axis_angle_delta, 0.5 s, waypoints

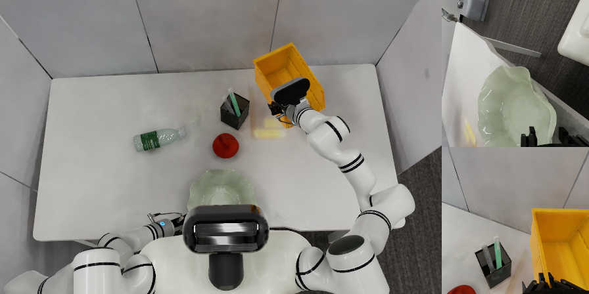R 499 -175 210, 64 23 -74, 42 -90 8, 3. L 189 79 44, 35 -61 -71, -36 62 -70, 39. Camera -37 1 1313, 34 0 -94, -4 -100 -1

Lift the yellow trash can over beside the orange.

right position: -6.1 0.2 7.1; rotation: -0.02 0.02 1.00 20.0; gripper: 0.0
left position: 0.4 4.7 3.8; rotation: -0.28 0.72 0.63 1.9; gripper: 4.0
